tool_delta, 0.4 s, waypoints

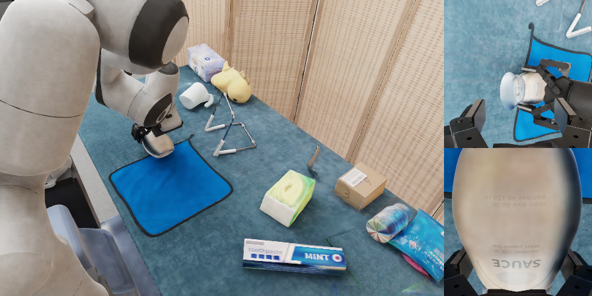R -237 647 813, -29 91 28, -77 -5 -64, 77. L -297 469 943, 37 84 -39, 64 -53 -55, 64. Camera 698, 0 65 76, 100 0 0

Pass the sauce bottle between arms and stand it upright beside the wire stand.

R490499470494456496461 L499503501500500500499
